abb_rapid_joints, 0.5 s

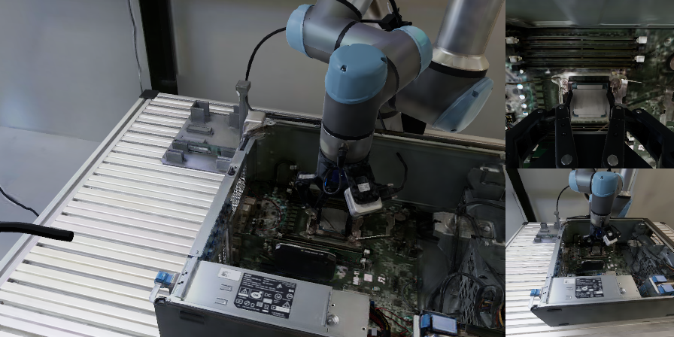R joints 59 -100 143 -130 -93 -30, 44 312 42, 0 -9 -100, -100 1 0, 45. Camera 39 921 639, 18 -75 -63, -97 -24 0
MoveAbsJ [59.5,-99.9,143.5,-129.9,-92.6,-30.0], vmax, fine, tool0;
g_MoveTo 45.0;

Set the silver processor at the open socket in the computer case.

MoveAbsJ [59.6,-100.0,143.2,-129.5,-92.6,-29.9], vmax, fine, tool0;
g_MoveTo 60.0;
